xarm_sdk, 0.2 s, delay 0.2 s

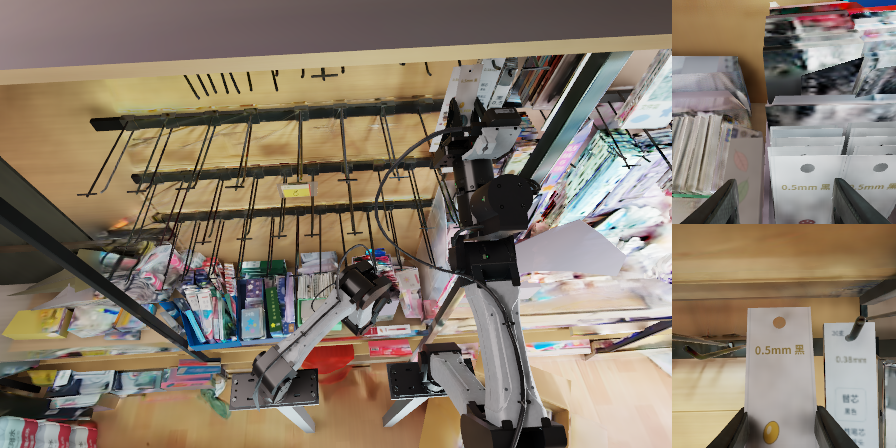R 297 -190 1060, 90 1 43, 1 -100 0, 33. L 366 -56 241, 84 3 -54, 4 -100 0, 46. Camera -159 31 1420, 56 -1 -83, -6 -100 -2
right.set_servo_cartesian([296.7, -190.3, 1059.6, -0.1, -64.5, -179.4])
right.set_gripper_position(284)
left.set_servo_cartesian([366.2, -56.4, 241.2, -179.7, -57.5, 1.9])
left.set_gripper_position(402)

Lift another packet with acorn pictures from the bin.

right.set_servo_cartesian([310.2, -192.5, 1048.9, -1.5, -66.6, -178.8])
right.set_gripper_position(239)
left.set_servo_cartesian([373.5, -62.7, 245.9, -181.1, -58.6, 2.5])
left.set_gripper_position(393)
